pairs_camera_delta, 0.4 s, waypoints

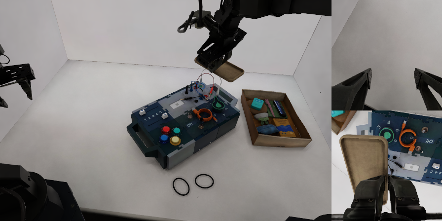R 138 -123 598, -3 48 88, -74 58 -34, 4. L -432 -31 591, -7 57 82, 89 -33 30, 59. Camera 586, 0 -69 -72

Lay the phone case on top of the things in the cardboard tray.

R: position x=+122 y=+11 z=+34 rotation rx=+1.1 ry=+15.2 rz=+15.4 grip=-4 | L: grip=-1
